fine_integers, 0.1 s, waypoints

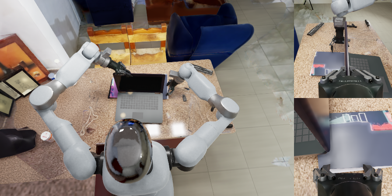R 554 -238 10, 7 37 -93, 98 -20 0, 87. L 548 13 258, -11 -73 -67, -99 12 3, 9. Camera -92 -48 1133, 47 -3 -88, -8 -100 -1
55352,-23824,984,-22163,-18171,-4312,8692,54775,1328,25806,16153,-17914,6842,938

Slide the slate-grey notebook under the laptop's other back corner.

55367,-23867,1014,-22107,-18289,-4265,8806,55573,1266,25007,16175,-17909,6848,0
